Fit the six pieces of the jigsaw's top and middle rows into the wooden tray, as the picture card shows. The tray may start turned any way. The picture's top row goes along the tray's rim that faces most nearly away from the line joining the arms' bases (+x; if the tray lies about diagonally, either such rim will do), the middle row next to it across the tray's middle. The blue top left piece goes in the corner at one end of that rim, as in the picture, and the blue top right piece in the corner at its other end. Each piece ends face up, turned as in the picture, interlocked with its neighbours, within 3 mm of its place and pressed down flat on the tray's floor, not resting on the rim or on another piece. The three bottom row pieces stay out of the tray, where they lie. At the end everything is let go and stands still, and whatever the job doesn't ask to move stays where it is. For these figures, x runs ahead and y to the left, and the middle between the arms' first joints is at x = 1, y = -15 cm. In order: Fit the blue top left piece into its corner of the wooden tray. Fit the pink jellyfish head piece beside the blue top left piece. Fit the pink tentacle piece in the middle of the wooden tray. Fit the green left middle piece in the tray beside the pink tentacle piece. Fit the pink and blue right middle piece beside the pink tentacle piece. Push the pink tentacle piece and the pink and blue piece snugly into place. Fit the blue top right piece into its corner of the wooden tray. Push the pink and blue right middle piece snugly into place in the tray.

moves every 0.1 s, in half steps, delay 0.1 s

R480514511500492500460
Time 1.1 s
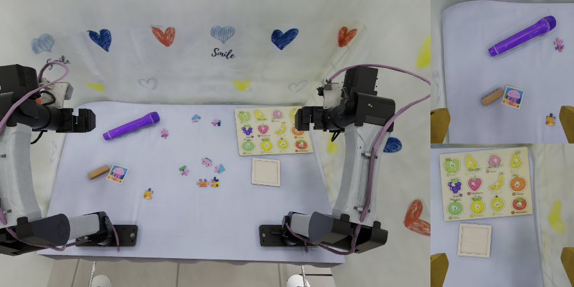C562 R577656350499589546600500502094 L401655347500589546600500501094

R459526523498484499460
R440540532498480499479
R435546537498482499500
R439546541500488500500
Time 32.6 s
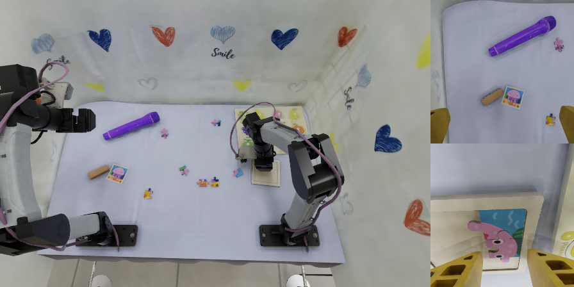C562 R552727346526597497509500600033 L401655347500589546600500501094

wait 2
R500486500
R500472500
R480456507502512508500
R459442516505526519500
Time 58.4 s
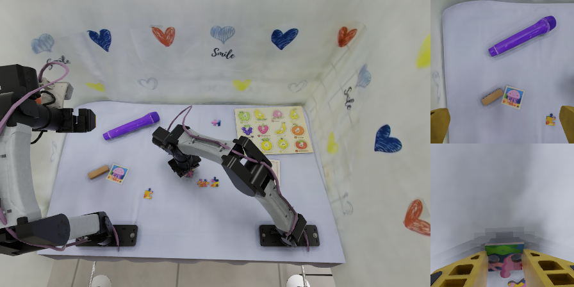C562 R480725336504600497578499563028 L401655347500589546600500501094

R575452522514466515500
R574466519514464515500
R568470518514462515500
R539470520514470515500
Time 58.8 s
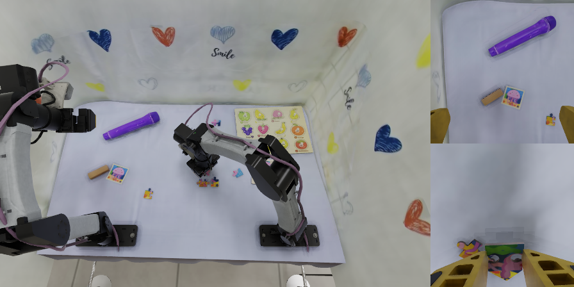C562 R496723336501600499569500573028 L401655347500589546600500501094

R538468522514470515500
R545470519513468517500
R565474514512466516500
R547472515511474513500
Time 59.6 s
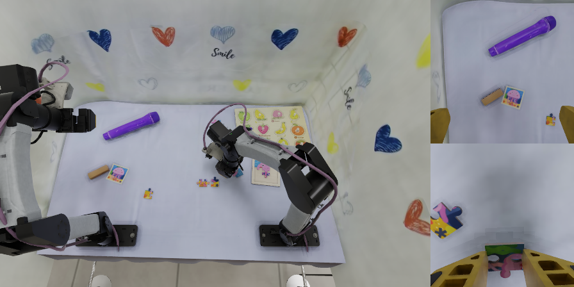C562 R519721337495600502550501586028 L401655347500589546600500501094

R544476511508468514500
R548478509510466515500
R564480502508462514500
R547478506508472514500
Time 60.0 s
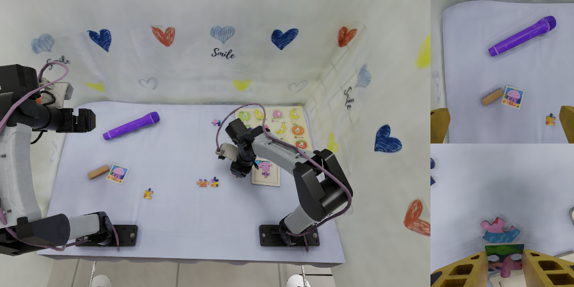C562 R529721338491600503541501591028 L401655347500589546600500501094

R536480509508468514500
R531486506506466513500
R531490502506466513500
R529488505506470513500
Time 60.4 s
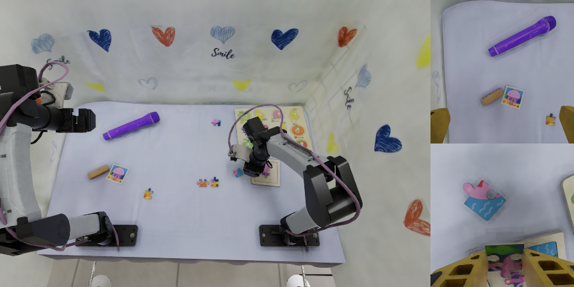C562 R538721338488599502530502595028 L401655347500589546600500501094

R512484507507476511500
R507486508507476511500
R505490507507478511500
R507492508506480513500
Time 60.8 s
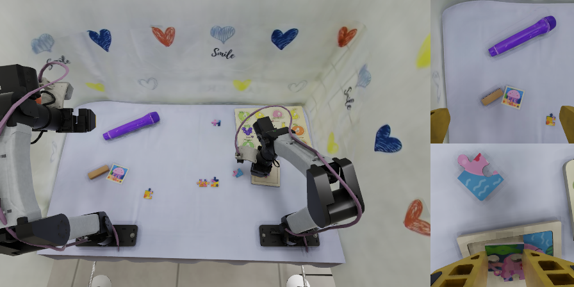C562 R541722338486599501521502598028 L401655347500589546600500501094

R504492509506480513500
R503492511507480511500
R502494508506480510500
R503494506504482509500
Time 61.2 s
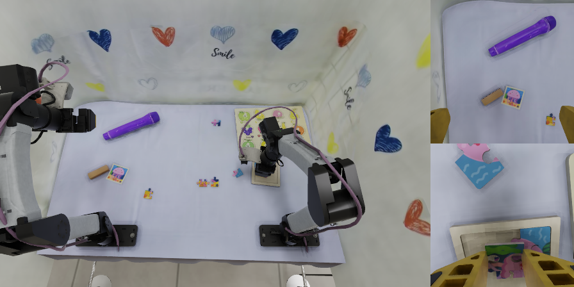C562 R544723339483599502513501599028 L401655347500589546600500501094

R499494506504488509500
R495494504502492508500
R491494504502494508500
R491492504500496507500
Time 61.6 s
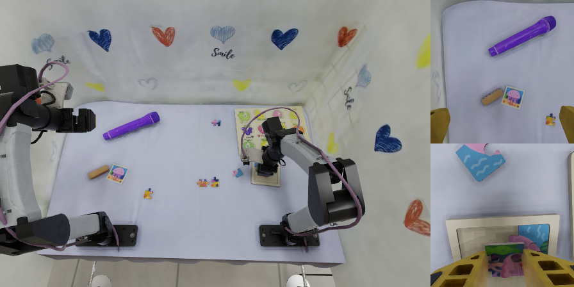C562 R545723339482598502509500600028 L401655347500589546600500501094

R491492504500496507500
R492492502500498507500
R494492503
R495492504
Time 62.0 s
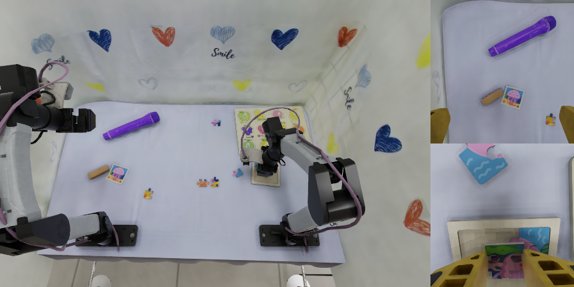C562 R544723339480598501508500600028 L401655347500589546600500501094

R497492505
R498492503
R500494504
R500494504
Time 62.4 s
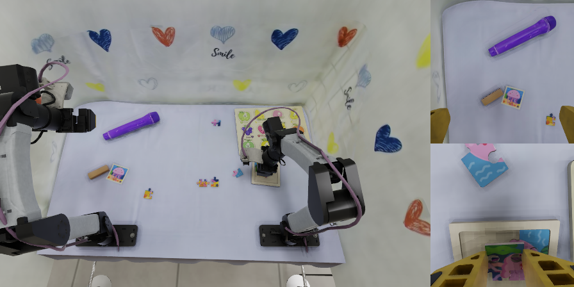C562 R544723339479598501508500600028 L401655347500589546600500501094

R500496504
R501496503
hold
hold
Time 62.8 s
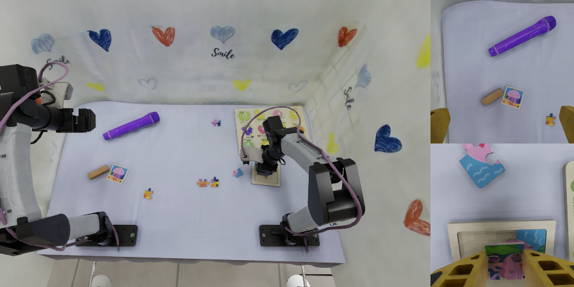C562 R543722339479598502508500600028 L401655347500589546600500501094

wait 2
R500506500
R501512498
R502518497
R503522495
R502524492
R502524492
R501524494
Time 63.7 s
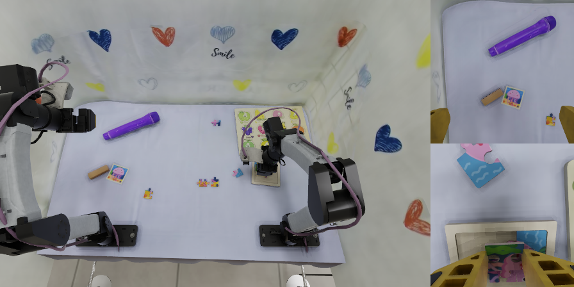C562 R544723340479598503508499600028 L401655347500589546600500501094

R501526494
R502524492
R502522492
R502520492
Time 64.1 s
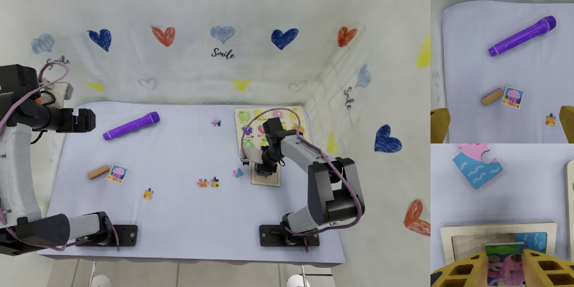C562 R543724340478598504508498600028 L401655347500589546600500501094

R503518490
R503518490
R503518490
R503516490
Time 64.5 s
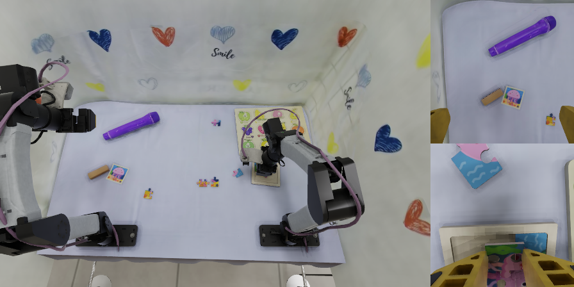C562 R544725339479598503508499600028 L401655347500589546600500501094

R501508494
hold
hold
hold
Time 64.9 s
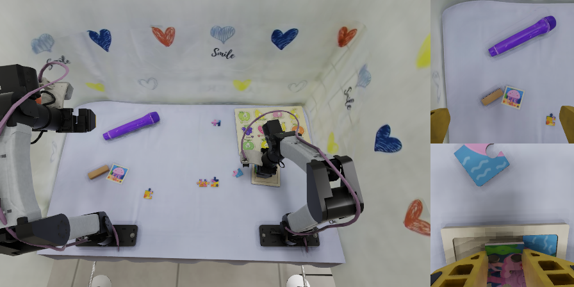C562 R544726339479598502508500600028 L401655347500589546600500501094

hold
hold
R500500500
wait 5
R500500500500500500514
R500500500500500500505
hold
hold
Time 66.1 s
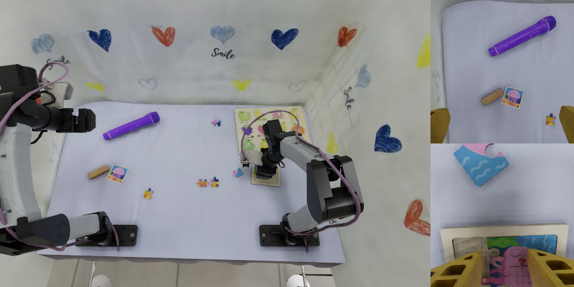C562 R544726339479598502508500600033 L401655347500589546600500501094

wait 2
R500486500
R500472500
R489458515
R478444534
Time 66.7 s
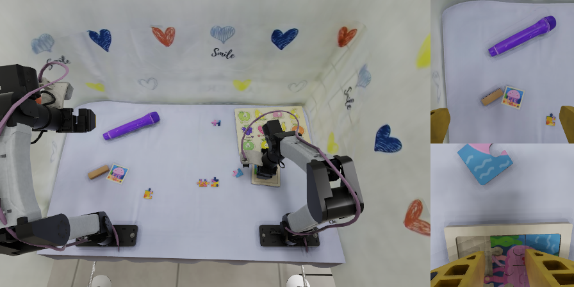C562 R544725338479598500508502600033 L401655347500589546600500501094

R464450560504502500511
R453470565501502498511
R452490560495504497506
R454498561494504494500
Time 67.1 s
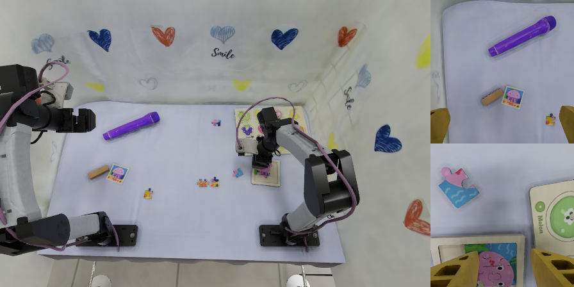C562 R537720349479598503506499600043 L401655347500589546600500501094

R453494565498506496500
R453492570499506497500
R453494570499506497500
R452496572498506496500
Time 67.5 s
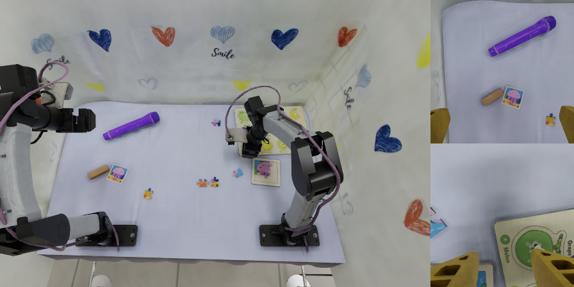C562 R529719360480598503507499600043 L401655347500589546600500501094

R452498567498506496500
R451498566498504496500
R452498564498504496500
R454498564498504496500
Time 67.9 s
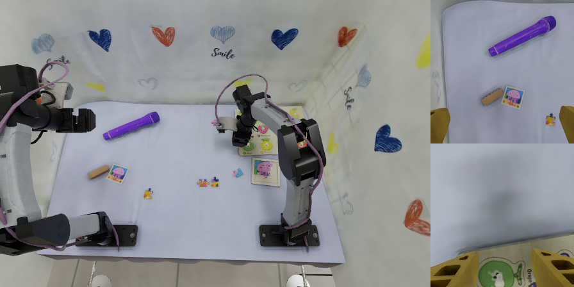C562 R520719373480598503507498600043 L401655347500589546600500501094

R454498564496504495500
R453500563494504494500
R455500559494504494500
R461506544493504496500
